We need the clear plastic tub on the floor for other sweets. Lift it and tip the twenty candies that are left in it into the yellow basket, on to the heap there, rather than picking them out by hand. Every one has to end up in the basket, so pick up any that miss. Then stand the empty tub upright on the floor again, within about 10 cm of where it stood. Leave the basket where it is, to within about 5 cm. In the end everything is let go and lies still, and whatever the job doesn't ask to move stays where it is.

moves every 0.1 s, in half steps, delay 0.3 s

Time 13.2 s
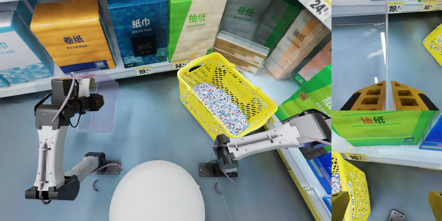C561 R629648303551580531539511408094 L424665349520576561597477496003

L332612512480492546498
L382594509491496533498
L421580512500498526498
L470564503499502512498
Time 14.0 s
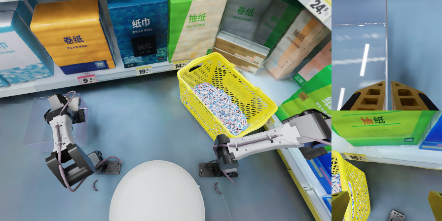C561 R629648303551580531539511408094 L387708352488588545599506515003

L500516496
L499516494
L499516494
L499516494
L500516496
L500516496
L499516494
L499516494
L499516494
L500516496
L500516496494502501533
L500516496496504500533
L500512496496502500519
L498504498
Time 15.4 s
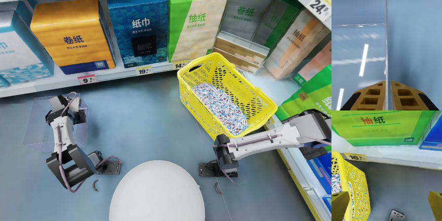C561 R629648303551580531539511408094 L387708352487588546599506515016

hold
hold
L498476500498500500540
L498450500498500500540
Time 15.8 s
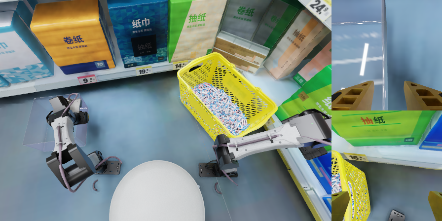C561 R629648303551580531539511408094 L387709351488588545599506514034

L493412507502500502538
L486380517509500507520
L486370517509500507509
L487370513507500505500
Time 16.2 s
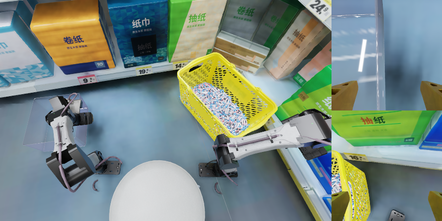C561 R629648303551580531539511408094 L388703350490590542599505513089

L487410513507500505500
L487448513507500505500
L493478507
L494484505
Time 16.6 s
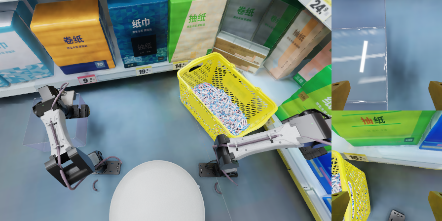C561 R629648303551580531539511408094 L388687351489589544599506513093

L492480505
L492480505
L492480505
L492480505
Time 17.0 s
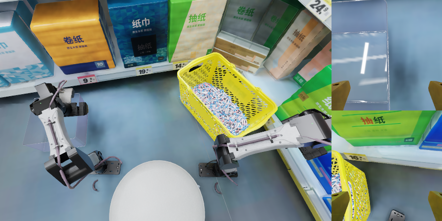C561 R629648303551580531539511408094 L387687351489589544599506513093

L492480505
L494484503
L496492502
hold
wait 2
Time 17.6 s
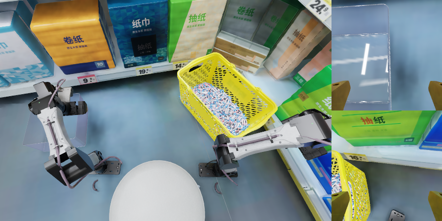C561 R629648303551580531539511408094 L387685352488589545599507513093

hold
hold
hold
hold
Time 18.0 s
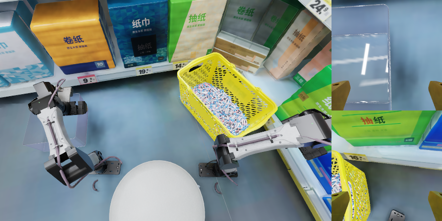C561 R629648303551580531539511408094 L387685352488588545599507513093

hold
hold
hold
hold
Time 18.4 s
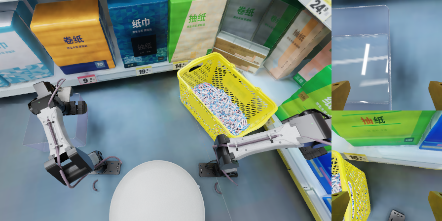C561 R629648303551580531539511408094 L387685352488588545599507513093

hold
hold
hold
hold
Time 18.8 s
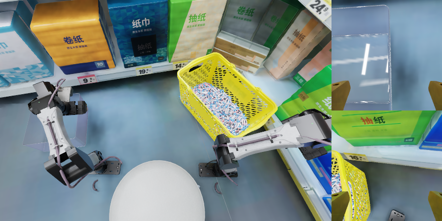C561 R629648303551580531539511408094 L387685352488588545599507513093

done
